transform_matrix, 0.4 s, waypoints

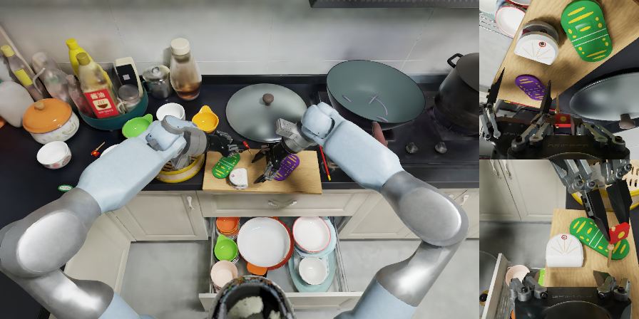R 529 -32 71, -3 57 -82, 100 5 0, 82. L 582 0 148, 39 -70 -60, 87 49 0, 23. Camera 2 18 891, 58 0 -82, 0 -100 0
right matrix: -0.043 0.999 -0.031 0.529 0.819 0.054 0.571 -0.032 0.572 -0.001 -0.820 0.071; gripper: 0.082
left matrix: -0.291 0.873 0.391 0.582 0.520 0.487 -0.702 0.000 -0.803 -0.001 -0.596 0.148; gripper: 0.023

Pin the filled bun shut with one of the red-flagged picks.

right matrix: -0.043 0.999 -0.032 0.529 0.819 0.054 0.571 -0.032 0.572 -0.002 -0.820 0.071; gripper: 0.083
left matrix: -0.205 0.955 0.213 0.554 0.705 0.295 -0.645 0.021 -0.679 0.018 -0.734 0.146; gripper: 0.000
